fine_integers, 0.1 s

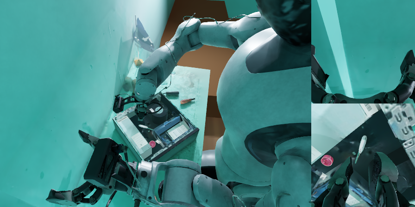R 392 -148 104, 16 2 -99, 10 -99 -1, 31. L 466 227 479, 98 -5 17, -6 -100 0, 121. Camera 266 355 857, 7 -61 -79, -99 -11 0
39218,-14772,10354,-31119,-1554,-2551,3119,46635,22741,47873,19969,-579,23718,12060

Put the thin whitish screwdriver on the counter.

39351,-14823,9689,-31188,-1111,-2760,3016,46639,22721,47847,19954,-562,23723,12060
